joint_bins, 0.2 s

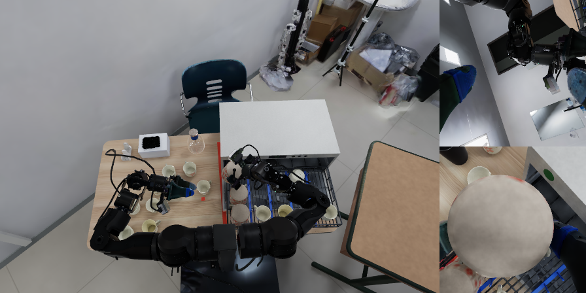R joints 53 50 -54 116 68 -11 -67, 309 -56 274, 41 44 -80, 71 -70 -2, 81. L joints -54 -81 55 104 18 31 -80, 186 103 418, -21 -97 -12, 52 0 -85, 91. Camera -129 16 1263, 50 -2 -87, -7 -100 -2

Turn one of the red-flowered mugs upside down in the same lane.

153 97 112 95 118 92 88 111 128 128 128 128 128 128 128 255
